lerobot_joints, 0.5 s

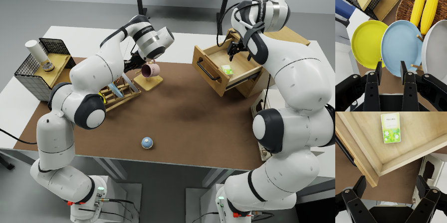R joints -3 7 6 -81 -1 88 -2, 584 -356 380, 1 1 -100, 10 -99 -1, 88. L joints -25 29 -13 -72 43 67 -74, 575 246 276, -8 76 -65, 66 -45 -61, 34. Camera -143 -47 998, 54 3 -84, 7 -100 0
{"right_j1.pos": -3.3, "right_j2.pos": 6.6, "right_j3.pos": 5.5, "right_j4.pos": -81.4, "right_j5.pos": -1.2, "right_j6.pos": 87.7, "right_j7.pos": -2.4, "right_grip.pos": 100, "left_j1.pos": -25.5, "left_j2.pos": 28.6, "left_j3.pos": -12.9, "left_j4.pos": -72.3, "left_j5.pos": 43.3, "left_j6.pos": 66.6, "left_j7.pos": -73.8, "left_grip.pos": 39}

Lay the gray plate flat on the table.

{"right_j1.pos": -3.3, "right_j2.pos": 6.6, "right_j3.pos": 5.5, "right_j4.pos": -81.4, "right_j5.pos": -1.2, "right_j6.pos": 87.7, "right_j7.pos": -2.4, "right_grip.pos": 100, "left_j1.pos": -31.8, "left_j2.pos": 46.7, "left_j3.pos": -8.9, "left_j4.pos": -51.9, "left_j5.pos": 47.4, "left_j6.pos": 58.0, "left_j7.pos": -79.4, "left_grip.pos": 39}
